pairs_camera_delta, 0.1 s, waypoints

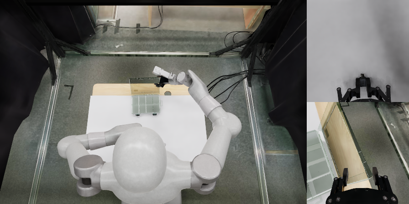R 30 -142 1359, -59 -7 80, 32 -94 15, 50. L -37 269 1350, 21 40 89, -37 88 -30, 12. Camera 1374, -1 -33 -94

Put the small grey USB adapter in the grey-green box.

R: position x=+0 y=+0 z=+0 rotation rx=-0.3 ry=+0.0 rz=+0.1 grip=+1 | L: position x=-4 y=-9 z=-4 rotation rx=+0.0 ry=-0.2 rz=-0.2 grip=-12
